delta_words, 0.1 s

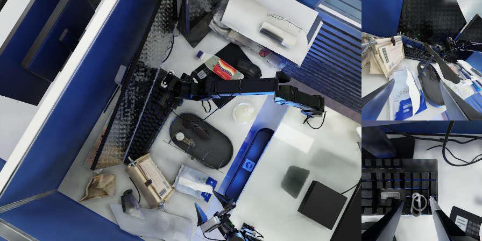R -9 1189 249, -47 84 28, 49 -1 87, 53. L 104 1096 -193, -61 12 79, 68 -43 59, 88. Camera 1252, 1 100 10, 100 -1 0

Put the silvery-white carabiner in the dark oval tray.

R left 1 down 13 away 3 cw 1 close 1
